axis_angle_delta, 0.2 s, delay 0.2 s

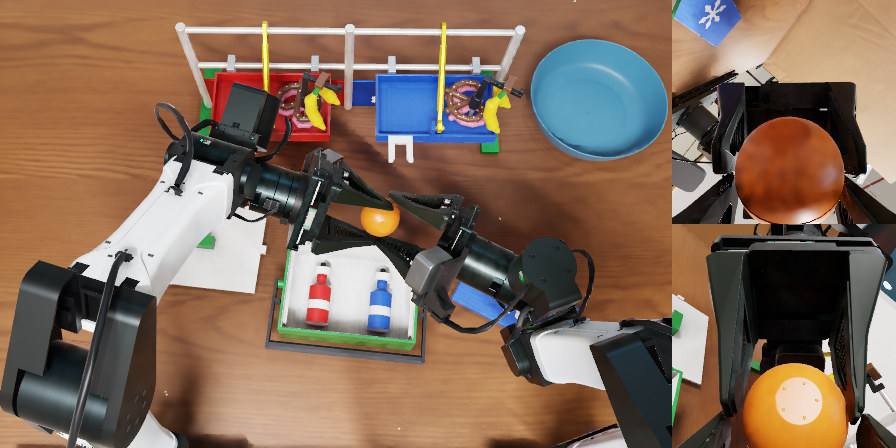R 290 -25 179, 45 89 1, 60 -31 73, 57. L 283 -5 194, -21 -95 -25, 59 -33 74, 45. Camera 28 32 901, 33 1 -94, 1 -100 -1

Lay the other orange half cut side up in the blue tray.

right position: 0.7 0.2 -0.3; rotation: -0.09 0.76 -0.64 0.9; gripper: 5.7
left position: 0.0 0.0 0.0; gripper: 4.3
